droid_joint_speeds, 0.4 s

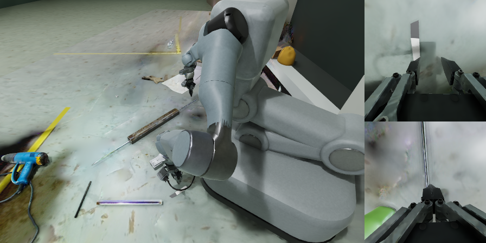R joints -1 50 -78 46 22 -11 -55, 447 -402 73, -15 3 -99, 97 -19 -16, 0. L joints 98 -35 -10 -105 -135 -4 -49, 105 310 54, -4 -12 -99, 93 -36 0, 39. Camera -209 740 877, 42 -65 -63, -84 -55 0

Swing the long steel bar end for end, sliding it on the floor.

[0.00, 0.00, 0.00, 0.00, 0.00, 0.00, 0.00, 1.00, -0.68, -0.46, 0.23, 0.09, 0.34, -0.07, -0.48, 0.76]
